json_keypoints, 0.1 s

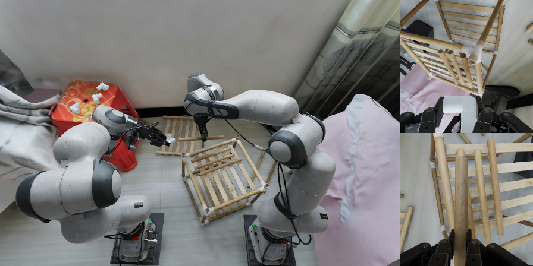R 409 0 398, -35 -15 -93, -90 -22 37, 18. L 363 184 435, -6 -82 -57, 88 22 -42, 47. Camera -170 26 1345, 54 0 -84, 2 -100 2
{"right": {"points": [450.7, 17.9, 508.9, 426.2, 4.4, 390.7, 391.8, -4.0, 405.0]}, "left": {"points": [370.4, 282.1, 503.1, 392.3, 191.3, 420.5, 333.2, 176.3, 448.8]}}

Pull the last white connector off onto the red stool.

{"right": {"points": [446.2, 15.3, 507.8, 414.4, -0.2, 392.7, 396.3, -4.6, 400.0]}, "left": {"points": [372.2, 286.8, 506.6, 376.6, 192.7, 430.9, 352.7, 186.5, 442.2]}}
